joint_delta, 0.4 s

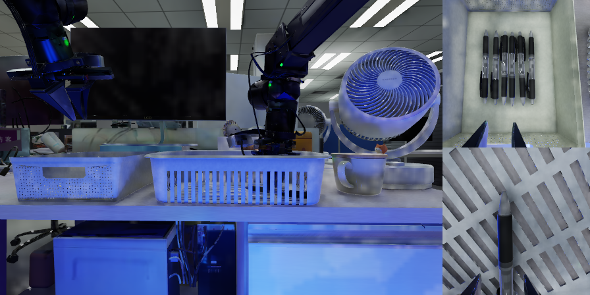R joints 21 136 120 -67 -4 -31, 447 -108 25, 5 9 -99, 81 -58 -1, 30. L joints -7 93 78 -38 -4 -5, 422 257 155, 57 -2 -82, -2 -100 0, 19. Camera -31 -9 103, 100 1 -2, 1 -100 0

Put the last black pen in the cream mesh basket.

R500504490515506505499 L500500500500500500501
